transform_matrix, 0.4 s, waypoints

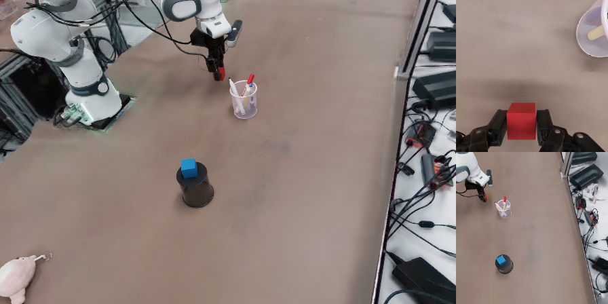R 369 257 64, -1 4 -100, 17 -99 -4, 35. Camera 878 -596 738, -35 57 -74, 91 41 -12
matrix: 0.986 0.168 -0.009 0.369 0.168 -0.985 0.037 0.257 -0.002 -0.038 -0.999 0.064; gripper: 0.035

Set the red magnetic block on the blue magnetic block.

matrix: 0.957 0.290 -0.001 0.412 0.290 -0.957 0.001 0.087 -0.001 -0.001 -1.000 0.117; gripper: 0.000
